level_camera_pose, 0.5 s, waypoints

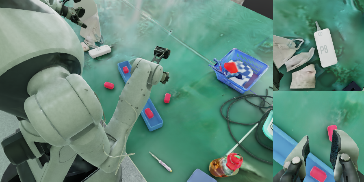R 123 655 551, 34 76 56, 88 -6 -46, 31. L -300 599 936, 78 59 21, 26 0 -96, 121. Camera 847, 0 82 58, 100 0 0
R531664388534576556588494454031 L425650484578559521526500404121

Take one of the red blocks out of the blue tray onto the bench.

R496679422509593535600493493031
